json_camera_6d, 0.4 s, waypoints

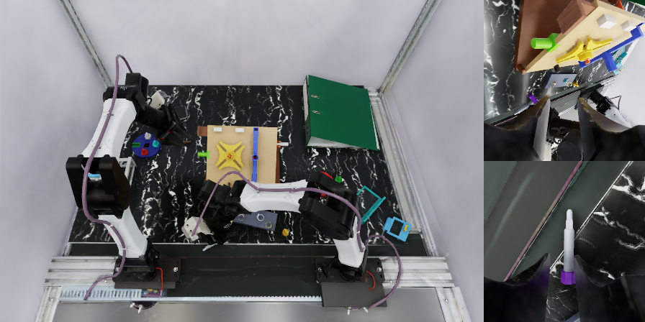R -78 247 938, -44 76 48, -57 -65 50, 27. L -178 -70 925, 59 22 77, 73 -56 -40, 33. Camera 968, -1 -51 -86
{"right": {"position": [-0.078, 0.247, 0.938], "rotation": [-0.691, 0.057, -0.720, -0.573, -0.651, 0.498], "gripper": 0.027}, "left": {"position": [-0.178, -0.070, 0.925], "rotation": [-0.340, -0.800, 0.494, 0.730, -0.556, -0.398], "gripper": 0.033}}

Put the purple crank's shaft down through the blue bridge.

{"right": {"position": [-0.089, 0.249, 0.943], "rotation": [-0.688, 0.039, -0.725, -0.556, -0.669, 0.492], "gripper": 0.026}, "left": {"position": [-0.178, -0.070, 0.925], "rotation": [-0.340, -0.800, 0.494, 0.730, -0.556, -0.398], "gripper": 0.033}}
